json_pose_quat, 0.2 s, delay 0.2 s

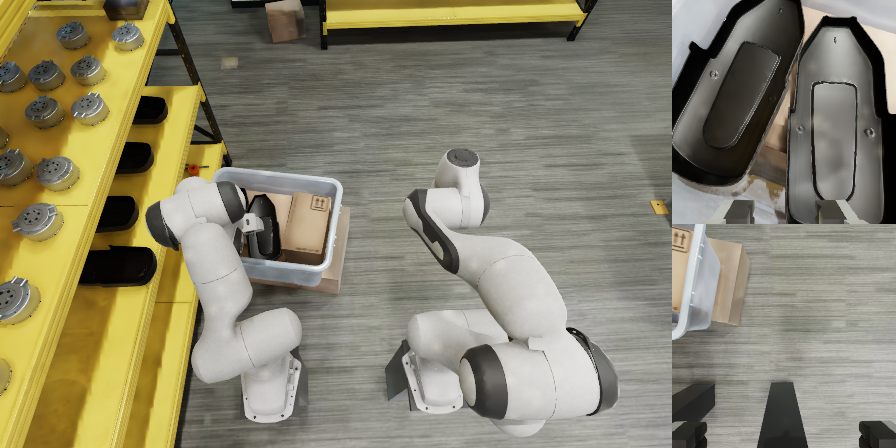R 325 -253 315, -1 -1 -100, -1 -100 2, 78. L 504 398 -41, 27 3 -96, 17 -99 2, 31. Camera -196 50 1261, 49 -2 -87, -5 -100 -1
{"right": {"position": [0.325, -0.253, 0.315], "rotation": [0.007, 1.000, -0.006, -0.004], "gripper": 0.078}, "left": {"position": [0.504, 0.398, -0.041], "rotation": [0.004, -0.987, -0.084, -0.140], "gripper": 0.031}}

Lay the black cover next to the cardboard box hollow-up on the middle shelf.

{"left": {"position": [0.515, 0.393, -0.053], "rotation": [-0.001, -0.989, -0.055, -0.138], "gripper": 0.030}}
